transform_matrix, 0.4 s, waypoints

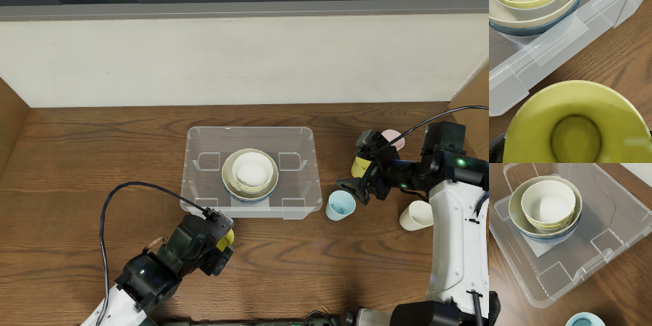R 334 -238 287, 46 60 -65, 79 -61 0, 92. L 211 74 166, 49 -42 -76, -65 -76 0, 76. Camera 21 20 883, 49 -2 -87, -3 -100 1
right matrix: 0.395 0.792 0.465 0.334 0.515 -0.610 0.602 -0.238 0.761 0.001 -0.649 0.287; gripper: 0.092
left matrix: 0.580 -0.648 0.493 0.211 -0.494 -0.762 -0.418 0.074 0.647 -0.001 -0.763 0.166; gripper: 0.076

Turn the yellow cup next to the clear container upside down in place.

right matrix: 0.395 0.792 0.465 0.334 0.515 -0.610 0.602 -0.238 0.761 0.002 -0.649 0.287; gripper: 0.093
left matrix: 0.564 -0.647 0.512 0.214 -0.479 -0.762 -0.435 0.071 0.672 0.000 -0.740 0.181; gripper: 0.072
